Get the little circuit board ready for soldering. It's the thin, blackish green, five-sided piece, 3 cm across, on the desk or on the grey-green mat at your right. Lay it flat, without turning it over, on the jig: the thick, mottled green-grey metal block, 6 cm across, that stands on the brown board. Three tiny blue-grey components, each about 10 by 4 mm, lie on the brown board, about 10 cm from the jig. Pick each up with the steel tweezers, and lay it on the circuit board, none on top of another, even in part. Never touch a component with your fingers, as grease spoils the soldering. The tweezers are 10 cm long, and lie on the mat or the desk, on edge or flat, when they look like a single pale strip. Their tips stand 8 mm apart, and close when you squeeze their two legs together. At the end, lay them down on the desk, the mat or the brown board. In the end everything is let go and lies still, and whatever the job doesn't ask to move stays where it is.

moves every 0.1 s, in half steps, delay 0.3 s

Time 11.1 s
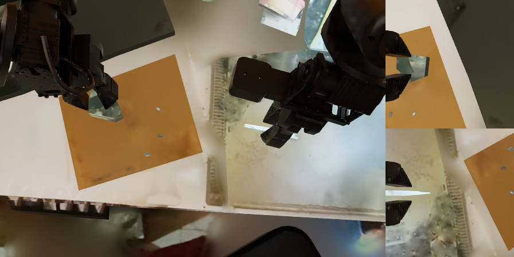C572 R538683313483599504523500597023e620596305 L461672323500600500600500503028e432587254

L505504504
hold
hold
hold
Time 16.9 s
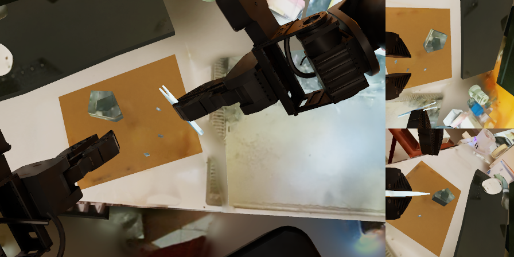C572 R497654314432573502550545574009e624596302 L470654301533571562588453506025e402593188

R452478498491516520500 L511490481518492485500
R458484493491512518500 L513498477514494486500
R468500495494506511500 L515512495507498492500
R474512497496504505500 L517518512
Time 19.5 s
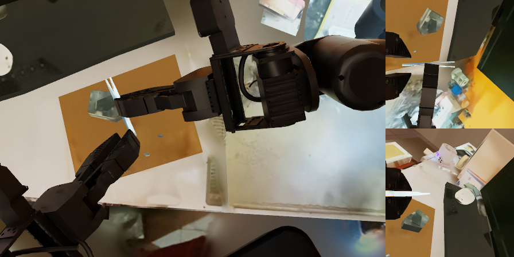C572 R475652315417556509550564558009e614611301 L478656302538551577579438501025e404600184

L502506507
L502504505
L504506508
L502504505498500499494
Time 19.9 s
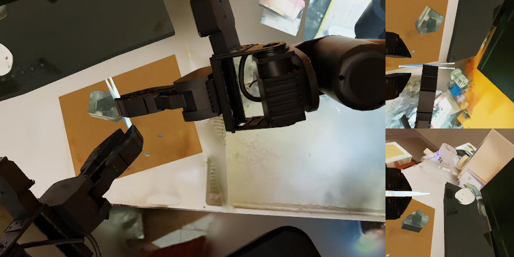C572 R475652315417556509550564558009e614611301 L478657305538550578578438502025e405603187

L501502503498500499494
L499498502500500500488
L499498502502500501488
L499498502502500501490
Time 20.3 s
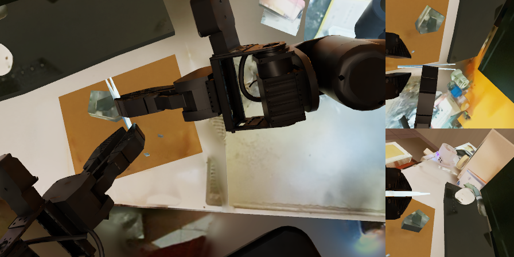C572 R475652315417556509550564558009e614611301 L479659305538551578578437503023e405604188

L500500500500500500492
L500500500500500500494
L500500500500500500495
hold
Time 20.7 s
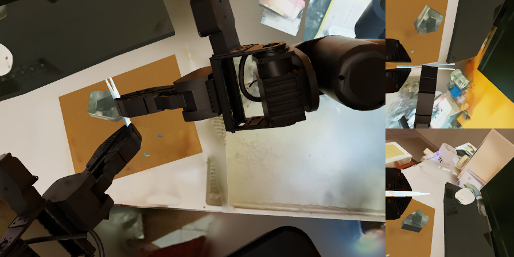C572 R475653315417556509550564558009e614611301 L479658306538550578578438502008e405604188

hold
hold
L500500500500500500504
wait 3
R500500500500500500518
R500500500500500500518
R500500500500500500514
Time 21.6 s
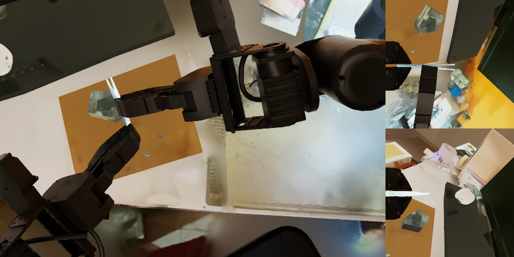C572 R476653315417556509550564558009e614611301 L479658306538550578578438502004e405604188

R500500500500500500505
hold
hold
hold
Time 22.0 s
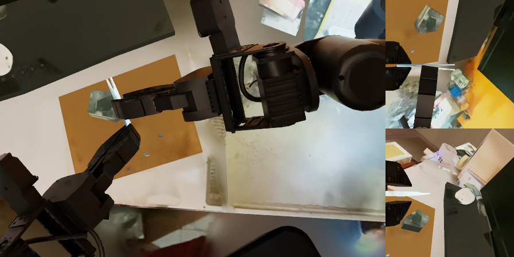C572 R476653315417556509550564558025e615610301 L479658306538550578578438502004e405604188

R515490499
R529480497
R546468497
R559466496
R566484507508500488500 L499506497492496504500
R565502513517500476500 L495514496485490507500
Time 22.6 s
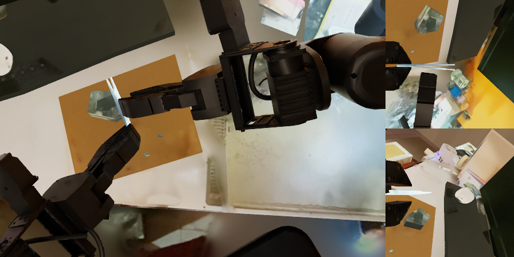C572 R480650314418556509550564559025e618607300 L479658306538550578578438502004e405604188

R561512520520500473494 L499512497480488510500
R560518524523498472494 L499518496477484511500
R536512517515498482492 L503504499487492506500
R536514517515500482495 L503508499485492505500
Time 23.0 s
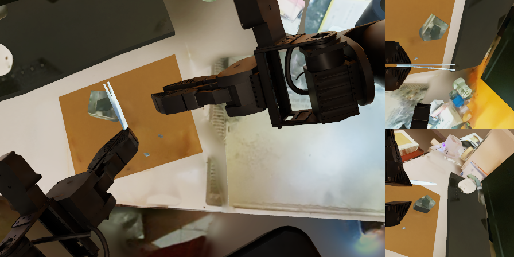C572 R493649316424564514557553563025e626599299 L477662305531559575580442513004e405604189

R554526521520500473500 L492518497477484511500
R536516513513500481500 L502506501487490506500
R535514515513500481500 L502506501487490506500
R550524520520498473500 L493520495477484511500
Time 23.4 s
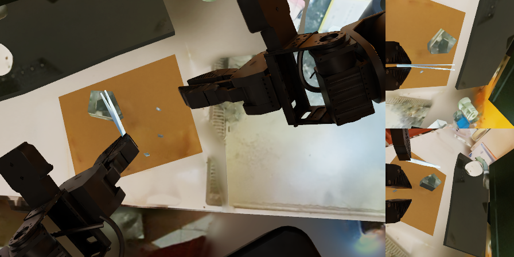C572 R503653321436573523564534569018e628595299 L476666303520572567582450529004e406606194

R533516514514498484500 L501508503485490505500
R532514511512500485500 L497508503487490506500
R543518517516500478500 L492516499481488510500
R538518514514498479500 L497512501485490507500
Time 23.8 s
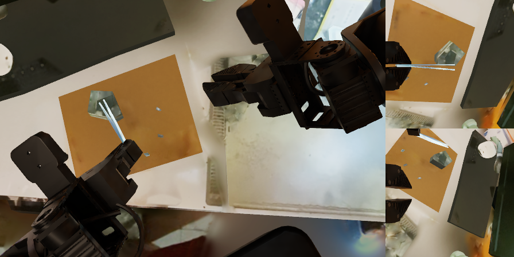C572 R512657325448579532568516572017e628594299 L476670302510581558581460542004e408610202

R515506505507498492500 L494514500482486508500
Re499510496 L492522497474482512500
Re499510496 L496520499475484510500
L495516502482486508500
